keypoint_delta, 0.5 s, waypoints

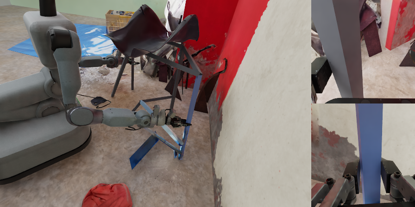R 275 703 721, 100 9 1, 3 -17 -99, 26. L -126 676 1513, 69 26 67, 70 0 -72, 94. Camera 1014, 6 62 79, 100 -9 0

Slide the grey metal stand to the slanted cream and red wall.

R531488460501489466498498518 L553494461504497478527501486
